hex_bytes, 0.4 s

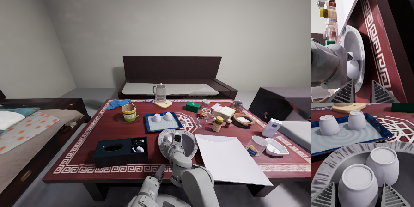R 112 583 484, 5 58 81, 99 8 -11, 76. L 43 538 285, 39 43 82, -19 91 -38, 27. Base. Camera 624, 1 50 87, 100 -1 0

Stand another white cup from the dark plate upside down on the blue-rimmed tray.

82980E80D7F48288007E5800800800800800800C34800800800
